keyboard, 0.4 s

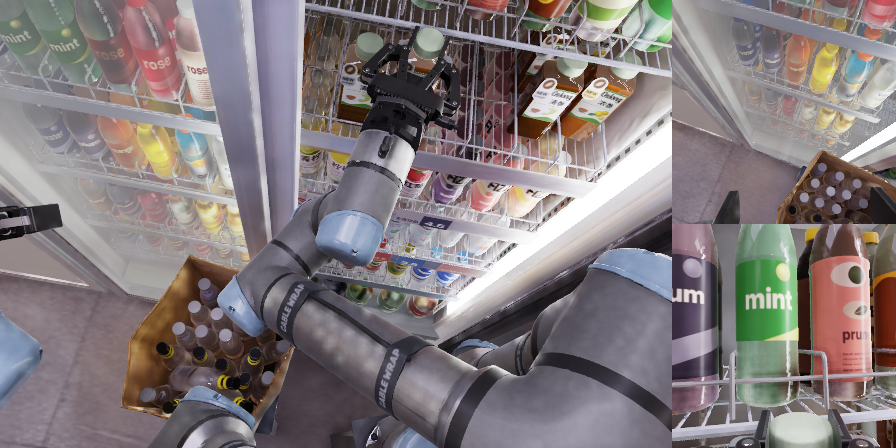R 174 478 490, 36 -15 92, 93 2 -36, 41. L -342 555 233, -9 87 48, 98 -1 21, 88. Camera 695, 9 91 40, 100 -9 0

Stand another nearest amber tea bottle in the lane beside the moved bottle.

R> d1 f10 w3 k1 x40
